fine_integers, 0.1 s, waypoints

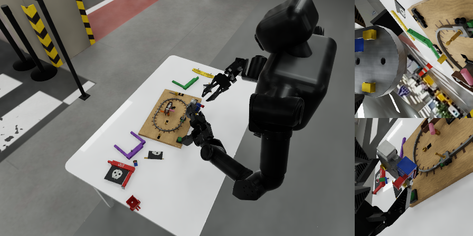R 330 -52 231, 42 65 -63, -90 36 -24, 29. L 370 -16 166, 58 -80 -16, 65 34 68, 76. Camera 49 745 1082, 31 -55 -78, -87 -50 0
32968,-5225,23071,-13844,18142,3610,2936,37040,-1554,16647,13029,11443,-1322,7609

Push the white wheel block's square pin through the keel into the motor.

32212,-5462,21109,-15487,16616,1639,2972,38712,-2655,15774,13938,13464,-2037,3517
